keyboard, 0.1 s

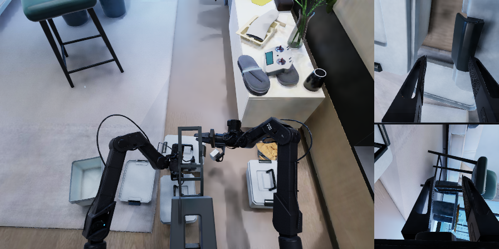R 37 956 519, -97 17 18, -16 -99 3, 31. L -72 1115 415, -3 97 23, 6 23 -97, 42. Camera 1291, -1 85 53, 100 2 0

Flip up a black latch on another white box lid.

L> f2
